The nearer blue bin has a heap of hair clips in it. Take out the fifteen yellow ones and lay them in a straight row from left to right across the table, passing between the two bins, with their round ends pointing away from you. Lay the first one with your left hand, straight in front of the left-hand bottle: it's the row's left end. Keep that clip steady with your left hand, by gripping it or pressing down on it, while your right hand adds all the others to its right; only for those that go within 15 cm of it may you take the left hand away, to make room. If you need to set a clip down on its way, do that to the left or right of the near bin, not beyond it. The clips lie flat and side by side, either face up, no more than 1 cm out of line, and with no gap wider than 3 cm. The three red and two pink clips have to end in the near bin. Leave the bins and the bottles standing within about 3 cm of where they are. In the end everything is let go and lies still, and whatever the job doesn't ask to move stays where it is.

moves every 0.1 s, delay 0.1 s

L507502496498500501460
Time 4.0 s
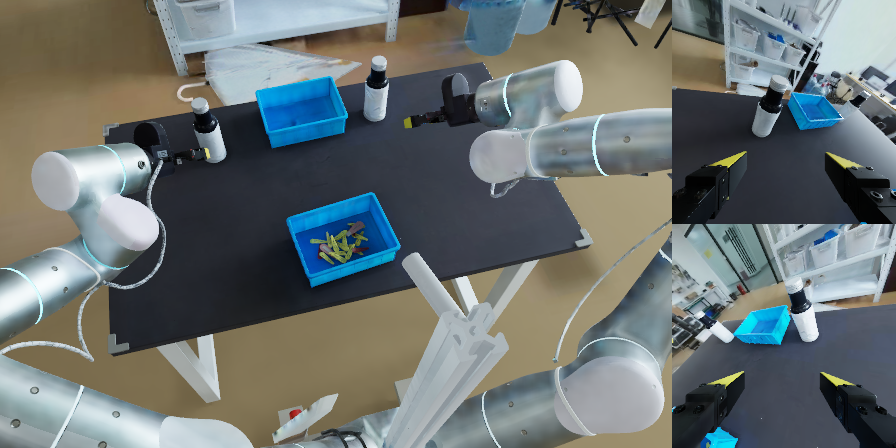C558 R549732470437567539575539553085e646634365 L417728440534565569592463490085e371648293

L515504493496500502460
L531507485493501504472
L542511479490501506491
L552514474488502508500
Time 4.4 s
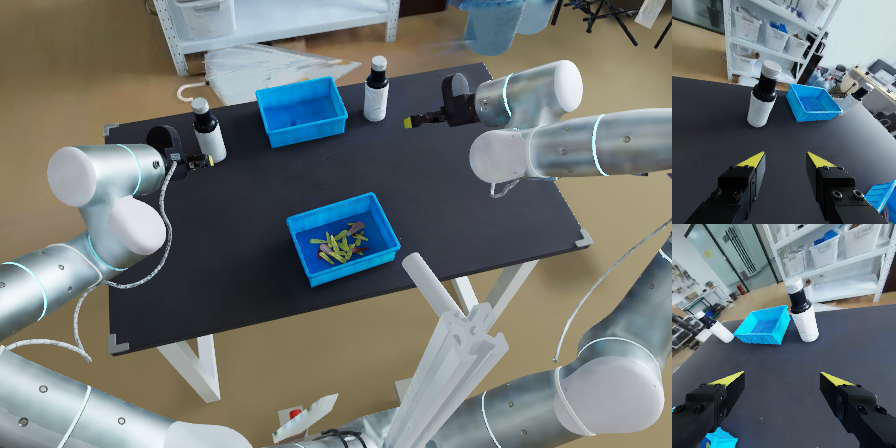C558 R549732470437567539575539553085e646634365 L426730435532571563593464494043e377642294

L556515472486502510500
L558514472486502510500
L558512473487502510500
L559513472487502509500
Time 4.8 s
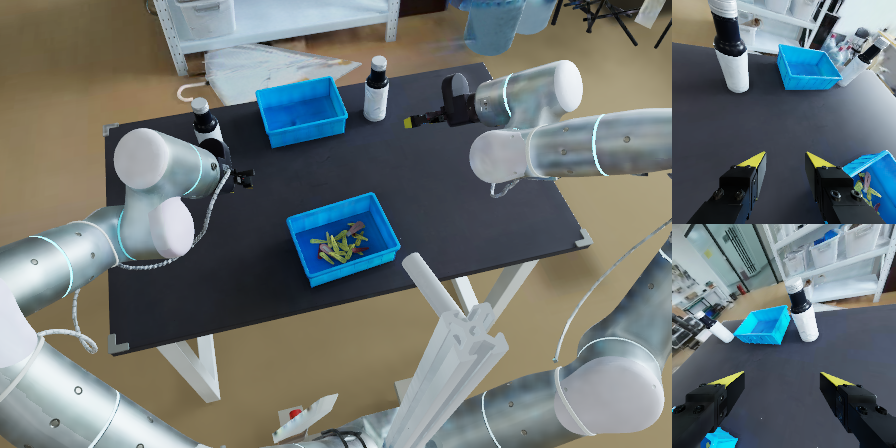C558 R549732470437567539575539553085e646634365 L449737423524586546596473501042e393630297

L561513473487503509500
L562513473487503509500
L563513473487503509500
L563513473487503508500
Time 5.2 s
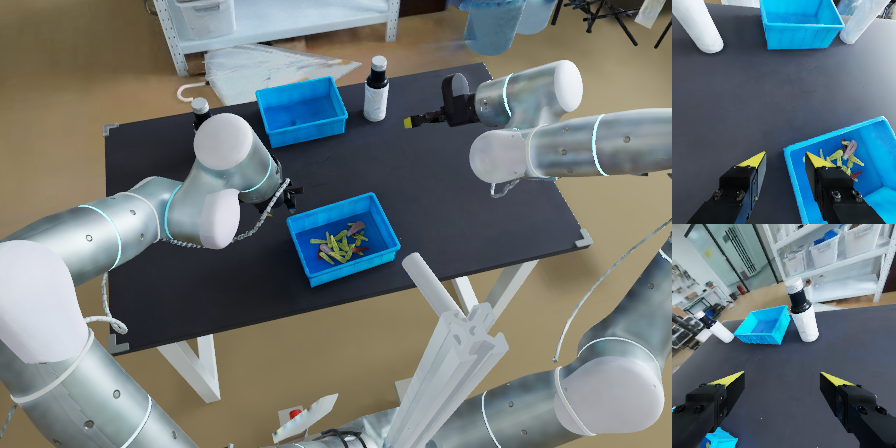C558 R549732470437567539575539553085e646634365 L472744410514596526599484506042e410623303

L564513473487502508500
L560512476488502507500
L556511478489503507500
L540508485492502505500
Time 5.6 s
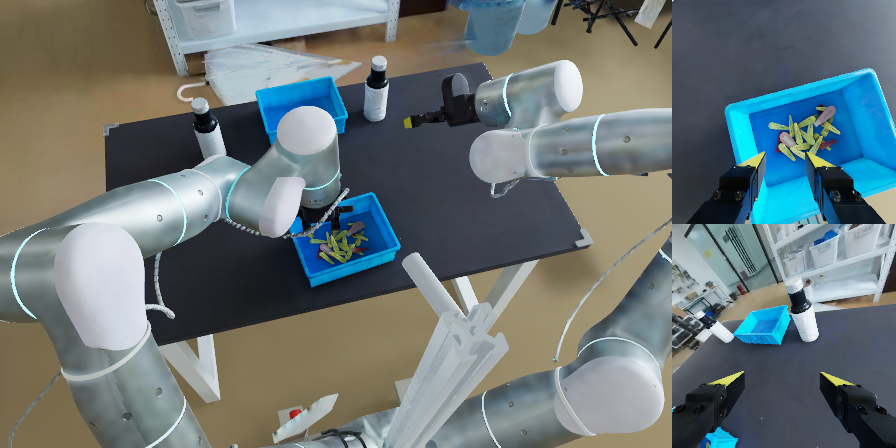C558 R549732470437567539575539553085e646634365 L495749398503600506600496507042e427621310

L529505492496502503500
L514502497
L505500500
hold
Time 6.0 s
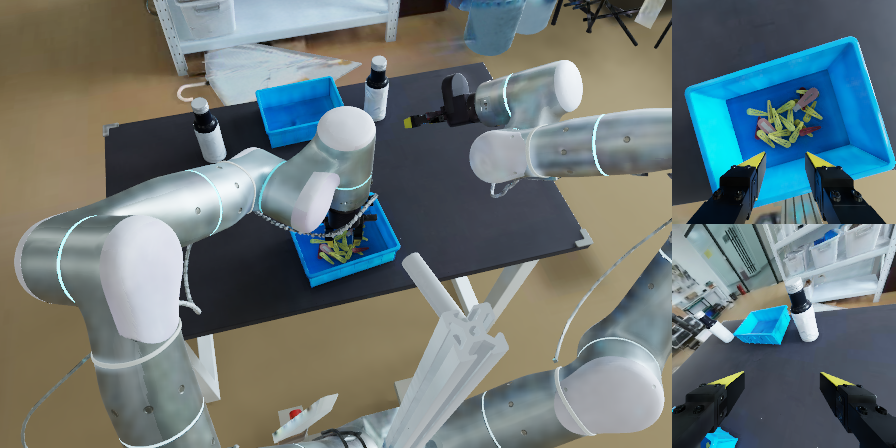C558 R549732470437567539575539553085e646634365 L504751395500600500600500505042e435622314

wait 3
L504500504500493500492
L508499507500485500492
L515499514500472500500
L521499519500461500500
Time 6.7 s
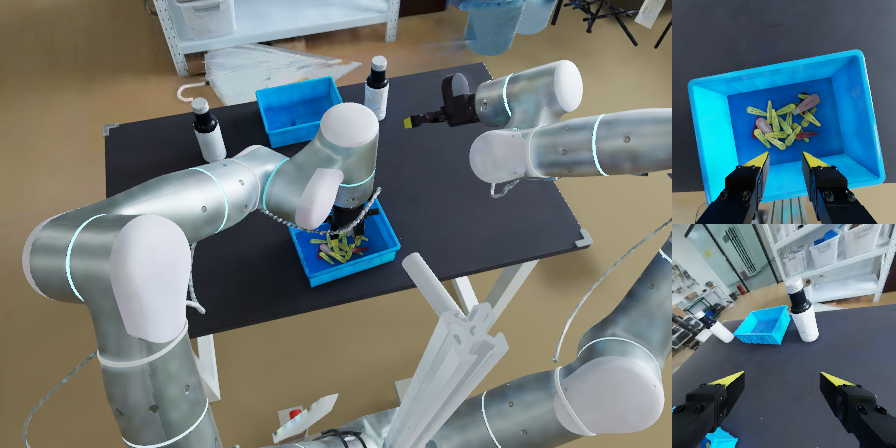C558 R549732470437567539575539553085e646634365 L507751397500600500597500525035e439622315

L523499523500460501500
L523500523500459502500
L516500518501470502500
L510501513501483501500
